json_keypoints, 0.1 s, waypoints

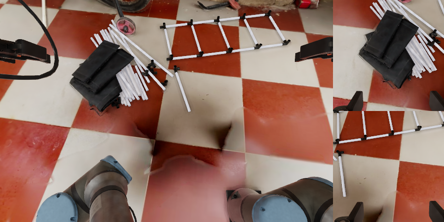R 371 -358 437, 48 2 -88, 1 -100 -1, 87. L 370 353 426, 47 -1 -88, 0 -100 1, 87. Camera 76 6 760, 41 0 -91, 1 -100 0
{"right": {"points": [313.1, -359.8, 541.9, 370.3, -304.3, 437.4, 371.8, -411.5, 436.2]}, "left": {"points": [313.6, 354.8, 531.6, 369.6, 299.5, 426.3, 370.0, 406.7, 424.8]}}

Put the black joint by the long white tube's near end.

{"right": {"points": [316.4, -353.3, 536.1, 373.9, -317.6, 431.4, 374.9, -385.1, 430.7]}}
